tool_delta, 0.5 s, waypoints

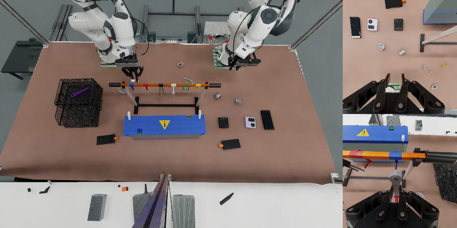R -232 785 491, 1 90 -43, -100 1 -2, 20. L 416 770 572, 0 100 -1, -100 1 2, 40. Camera 1050, 0 95 31, 100 0 0

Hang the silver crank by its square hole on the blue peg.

R508498501499499500480 L500500500500500500501
